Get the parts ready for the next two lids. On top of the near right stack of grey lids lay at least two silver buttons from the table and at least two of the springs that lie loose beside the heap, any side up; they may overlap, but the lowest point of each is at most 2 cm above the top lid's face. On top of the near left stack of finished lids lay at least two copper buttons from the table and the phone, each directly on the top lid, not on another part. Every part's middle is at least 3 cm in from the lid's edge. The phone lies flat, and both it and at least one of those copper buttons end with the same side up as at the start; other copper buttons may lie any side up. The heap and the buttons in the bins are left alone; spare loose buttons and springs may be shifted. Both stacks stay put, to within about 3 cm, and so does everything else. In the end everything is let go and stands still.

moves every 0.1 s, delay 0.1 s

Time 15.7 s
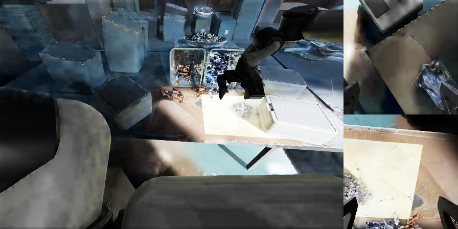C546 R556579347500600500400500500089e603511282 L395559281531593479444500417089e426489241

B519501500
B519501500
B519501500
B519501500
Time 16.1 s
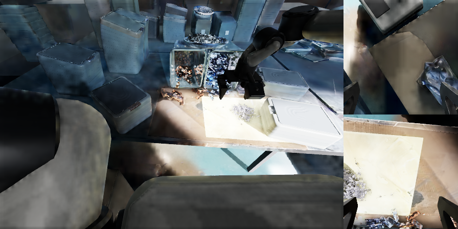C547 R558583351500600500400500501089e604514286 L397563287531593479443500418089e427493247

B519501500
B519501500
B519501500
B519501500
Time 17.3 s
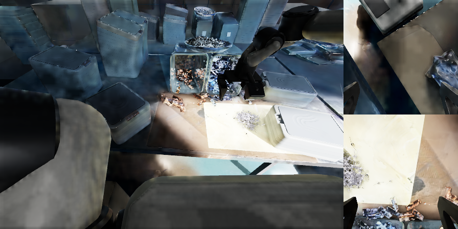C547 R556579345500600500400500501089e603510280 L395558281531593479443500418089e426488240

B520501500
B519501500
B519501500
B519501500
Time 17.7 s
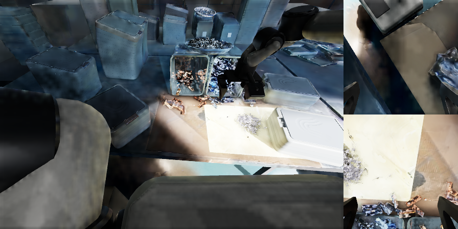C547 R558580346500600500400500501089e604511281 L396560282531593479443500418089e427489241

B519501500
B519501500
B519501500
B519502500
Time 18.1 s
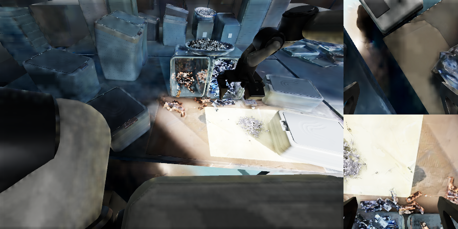C547 R562583345500600500400500501089e609514280 L401562281531593479443500418089e431492241

B514501500
B509501500
hold
hold
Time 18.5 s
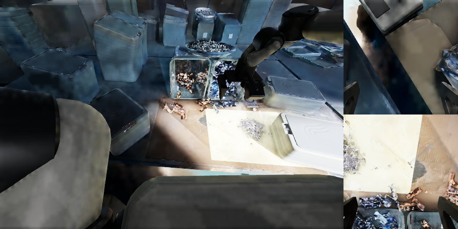C547 R555577342500600500400500501089e602508278 L394557279531593479443500418089e424487239

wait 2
B506501500
B511501500
B516501500
B519501500
B519500500
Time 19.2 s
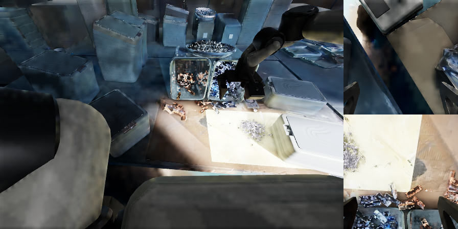C547 R555577343500600500400500501089e602508278 L394557280531593479443500418089e424487239

B519500500
B519500500
B519500500
B520500500
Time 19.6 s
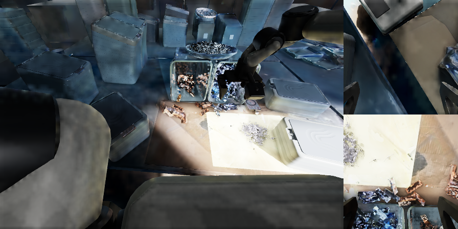C548 R556582347500600500400500500089e603513282 L395561282531593479443500418089e426491242

B520500500
B520500500
B519500500
B519500500
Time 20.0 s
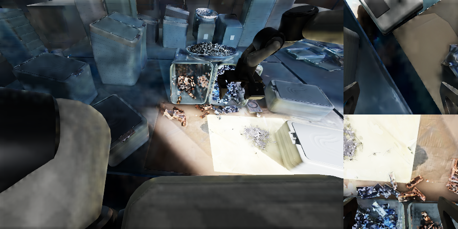C547 R560579350500600500400500501089e607510285 L399559286531593479443500418089e429489245

B519500500
B519499500
B519499500
B519499500
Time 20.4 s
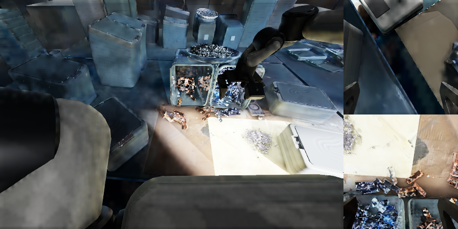C547 R557579346500600500400500501089e603510281 L396559283531593479443500418089e426488242

B519499500
B519499500
B519499500
B519499500
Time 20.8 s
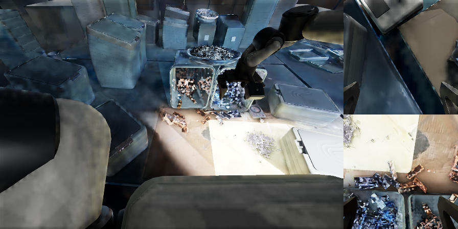C547 R558581345500600500400500501089e604512280 L397560280531593479443500418089e427490240

B514499500
B510499500
B505499500
hold
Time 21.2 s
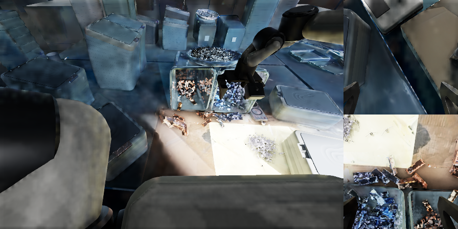C547 R558580347500600500400500501089e604511282 L397559284531593479443500418089e427489243

hold
hold
R501508497500504500494
R504518494500510500494
R504527489499515500486
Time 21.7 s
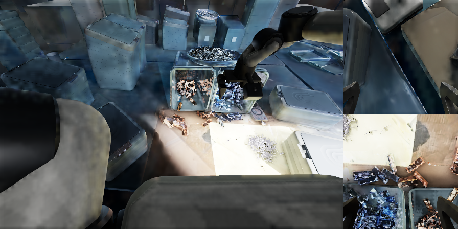C548 R555583344500600501400499505083e605512278 L396560278531593480444500417089e427490238

R508530488499518500490
R506527489500518500485
R506525490500518500492
R506525490500519500485
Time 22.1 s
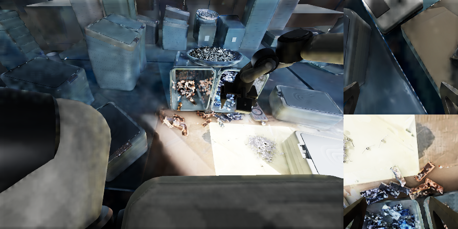C548 R558594340500600501405500531064e608513275 L396560278531593480444500417089e427490238

R506525490500519501491
R505525489499518501485
R505524490499518500491
R504525489499518500485
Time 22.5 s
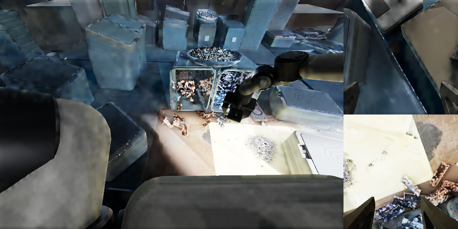C548 R561604337501600501416500555044e610515272 L396560278531593480444500417089e427490238

R504526488500518501491e507510496
R504527488500517501485e507512496
R504526488499515501491
R503518493500511500495
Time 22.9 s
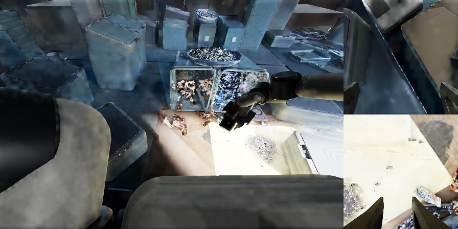C548 R562614334500600501432499573025e611519271 L396560278531593480444500417089e427490238

R502515492499507500500
R501512493499504500500
R501512494
R500510495500501501500
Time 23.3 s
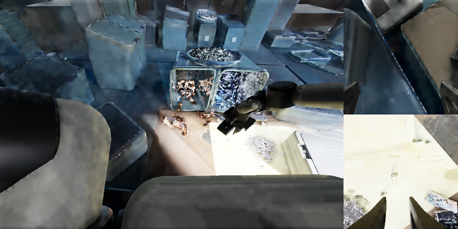C548 R563619332500600500437500578025e612521271 L396560278531593480444500417089e427490238

R501508496
R502507497500502500500
R502506497
R501506497
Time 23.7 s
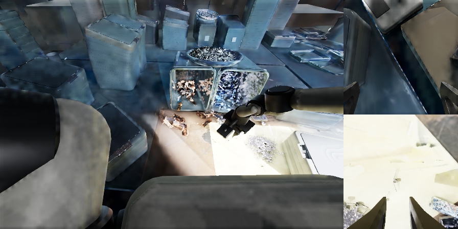C548 R564622331500600500438499579025e612522271 L396560278531593480444500417089e427490238

R501506497
R501506497500501500500
R502504498
R502502499
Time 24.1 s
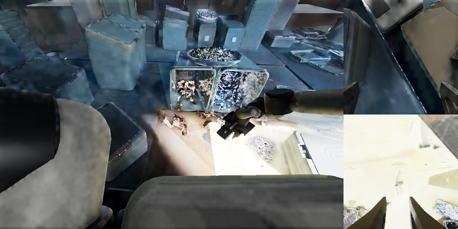C548 R564623330499600500439499579025e612522272 L396560278531593480444500417089e427490238

R502501499
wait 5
R501502500
R501504501
R502505501
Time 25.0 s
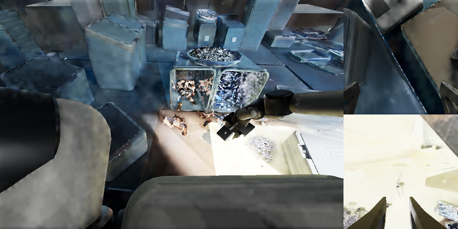C548 R565624330500600500439500580025e612523272 L396560278531593480444500417089e427490238

R500503501
R499502501
R499503501
R499504501
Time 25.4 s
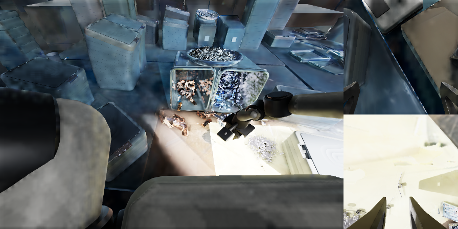C548 R566626330500600500440500580025e612524272 L396560278531593480444500417089e427490238

R498502500
R498502500499499500500
R499503501
R499505501
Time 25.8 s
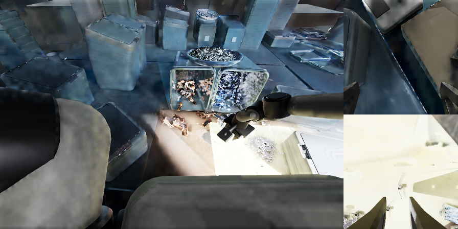C548 R566627330500600500440500580025e612524273 L396560278531593480444500417089e427490238

R498503500
R497502500
R497502501
R498504501
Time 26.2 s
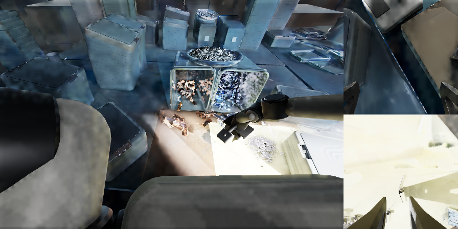C548 R566629330500600500440501580025e612526273 L396560278531593480444500417089e427490238

R498502501
R498502501
R498503501
R498504500
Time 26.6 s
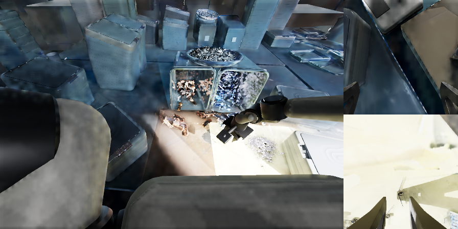C548 R566631331500600500440501580025e612526274 L396560278531593480444500417089e427490238

R497502500
R497502500
R498503501
R499504500
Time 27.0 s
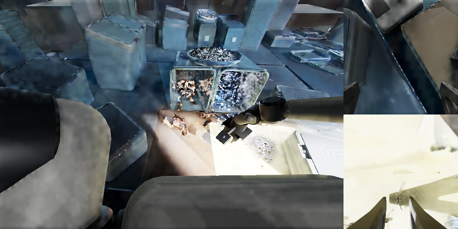C548 R566632330500600500439500580025e611527275 L396560278531593480444500417089e427490238

R499504500
R498504500
R500500500
hold
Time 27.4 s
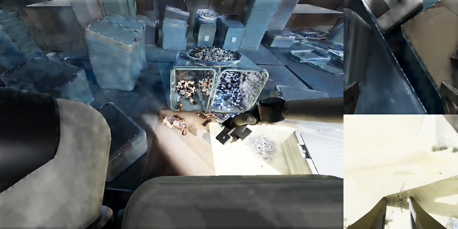C548 R566633331500600500439500579025e611528275 L396560278531593480444500417089e427490238

R500499499
hold
R498500499
R497501500500499500500
R498500500
hold
R498500500500499500495
R498500500500499500495
R499500499500499500492
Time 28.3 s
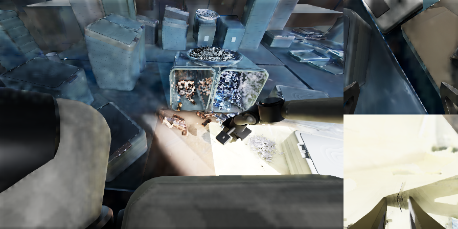C548 R565633331500600500439500579020e611528275 L396560278531593480444500417089e427490238

R499500499500500500492
R500500498500500500492
R500500498500500500494
R500500498499500500495
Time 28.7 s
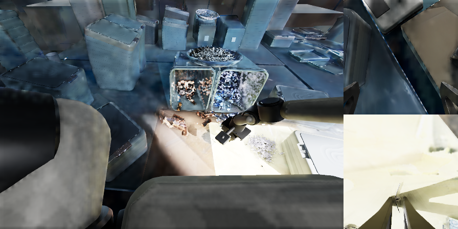C548 R565633331500600501439499579010e611528275 L396560278531593480444500417089e427490238

R500500498499500500495
R500500499500500500495
R500500499500500500495
R500500499500500500495
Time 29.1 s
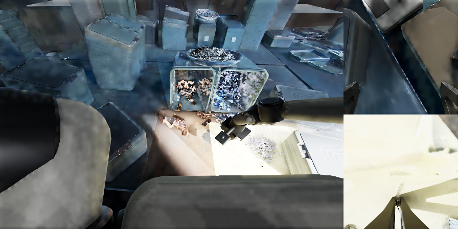C548 R565633331500600501439499579005e611527274 L396560278531593480444500417089e427490238

R501485499500500500506
R501470498
R515459497
R530457499502501500500
R539466497502504500500
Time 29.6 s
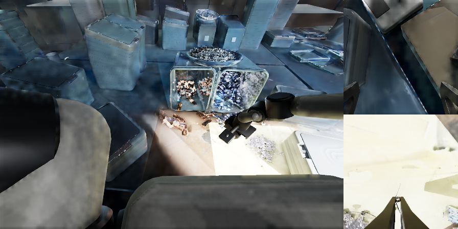C548 R570623327500600499438501579005e613521268 L396560278531593480444500417089e427490238

R536472496502503500500
R528476496502502500500
R528476497
R529476496502502501500
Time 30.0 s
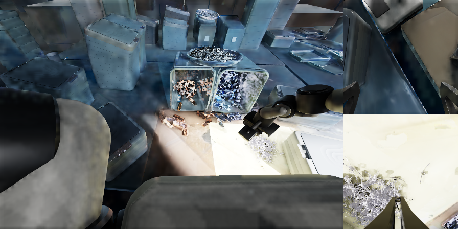C548 R582616325501600499441501581005e615515258 L396560278531593480444500417089e427490238

R530477497502503501500
R533476498502503500500
R534476498502503499500
R533477498502503499500
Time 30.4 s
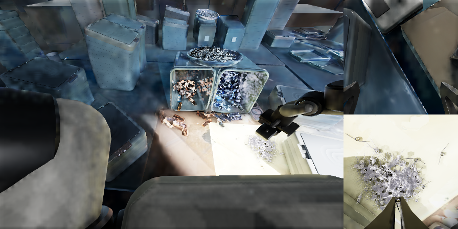C548 R593610321499600499443501582005e615510250 L396560278531593480444500417089e427490238

R534478497502503500500
R535479496502503500500
R535481496502503499500
R535484495502502499500
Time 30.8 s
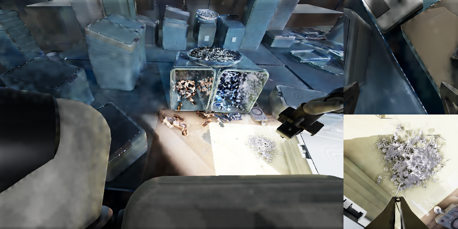C548 R607604317500600499447501585005e615507243 L396560278531593480444500417089e427490238

R535486495502502500500
R536488495502503500500
R535491496503503500500
R535495494
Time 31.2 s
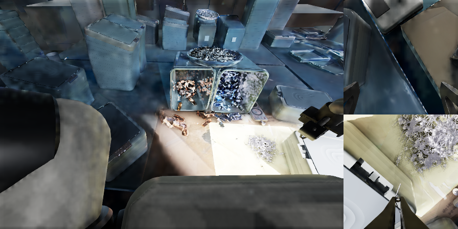C548 R620601314499600499449500586005e614506240 L396560278531593480444500417089e427490238

R534496494502502500500
R531502495
R525507497
R520508498501501500500
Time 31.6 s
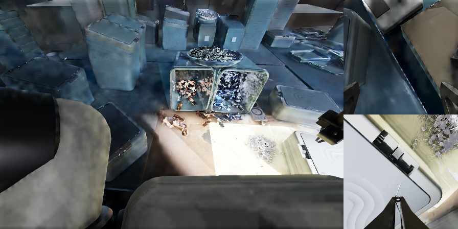C548 R633604310499600500452500588005e615507241 L396560278531593480444500417089e427490238

R515505500
R509503504
R507503504
R504503505
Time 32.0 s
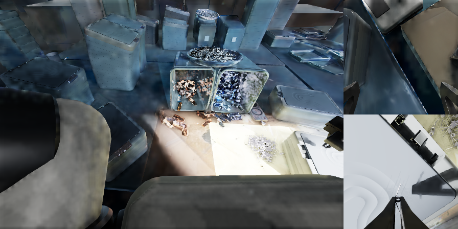C548 R637607308499600500453500588005e615508243 L396560278531593480444500417089e427490238

R502502506
R502501506
R503500505
R502500505
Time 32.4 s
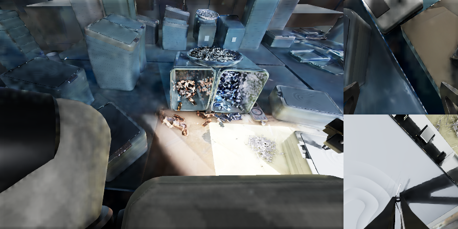C548 R639609308499600500453500588005e616509244 L396560278531593480444500417089e427490238

R502500505
R502500506
R502499506
R501498505501499500515
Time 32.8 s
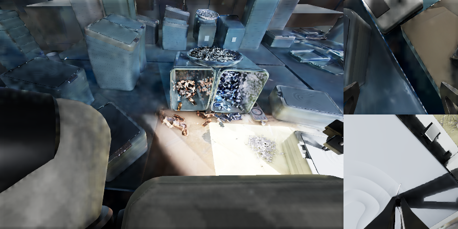C548 R640611308499600500453500588005e616509245 L396560278531593480444500417089e427490238

R500498505501499500515
R499498505501499500512
R498498505
R498498506
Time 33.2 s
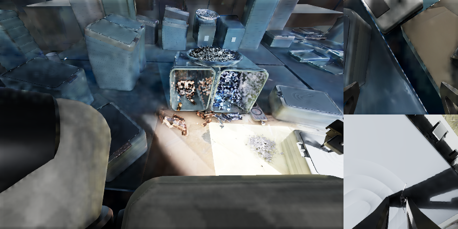C548 R640611308500600500453500588019e616509245 L396560278531593480444500417089e427490238

R498498505
R498498505
R498498505
R498498505
R498498505
R498498505
R498498505
R498498505
R498498505
R498498505
R498484505
R497470505
R487466511
R476469517503501499500
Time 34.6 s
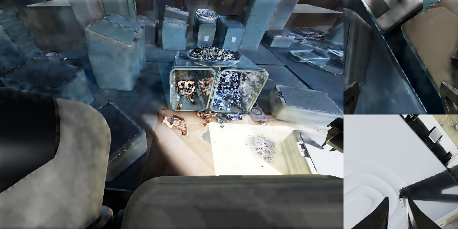C548 R638605309499600499452501588019e615508243 L396560278531593480444500417089e427490238

R476480514
R474488513502502500500
R474495511501504499500
R469496513
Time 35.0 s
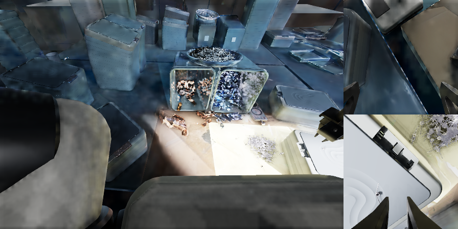C548 R627601314500600500455500589019e614506240 L396560278531593480444500417089e427490238

R468496515501501500500
R468497516501502500500
R466499515
R467501515501501500500
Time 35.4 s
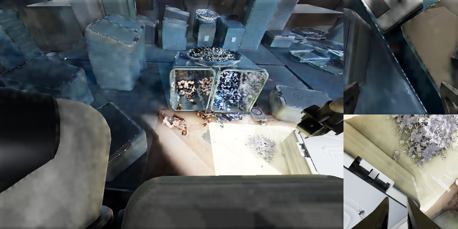C548 R615602318500600501457499590019e614507241 L396560278531593480444500417089e427490238

R468504515501503500500
R467504514
R468507514501501500500
R468511514501502500500
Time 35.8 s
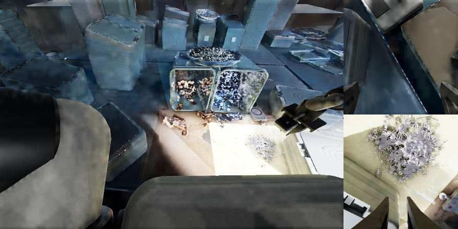C548 R605605323501600501461499592019e615508246 L396560278531593480444500417089e427490238

R468511513500501501500
R468513512500501501500
R469515513501502500500
R468515511
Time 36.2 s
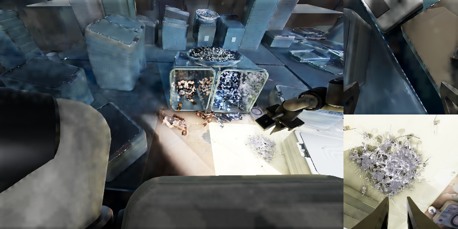C548 R594611327502600501464500593019e615512253 L396560278531593480444500417089e427490238

R468515511501501501500e503516521
R471515511e502517520
R473515509500501501500
R482509506
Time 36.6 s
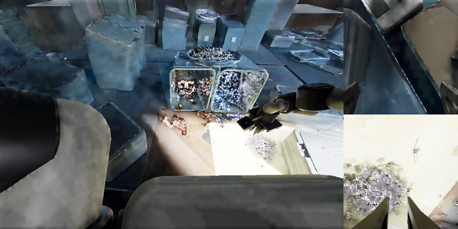C548 R583618330500600501466500594019e615517261 L396560278531593480444500417089e427490238

R486506507
R489505508
R488505508
R492504508
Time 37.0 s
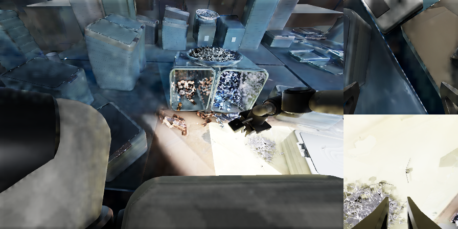C548 R577621331500600500466500594019e615520265 L396560278531593480444500417089e427490238

R496502508
R497501507
R498500507
R498500506
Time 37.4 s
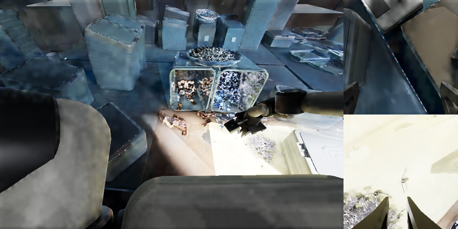C548 R575623331500600499466500594019e614522268 L396560278531593480444500417089e427490238

R498500506
R498500507
R499500507
R500498506
